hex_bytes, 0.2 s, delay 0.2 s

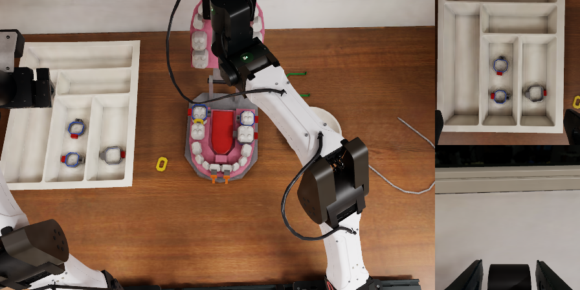R 31 555 585, 5 9 99, 100 0 -5, 40. L -356 598 340, -3 90 43, 100 0 5, 93. Camera 906, 1 93 36, 100 -1 0

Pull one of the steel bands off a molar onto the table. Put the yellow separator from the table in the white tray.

8038098088008008005BE800800800800800800000
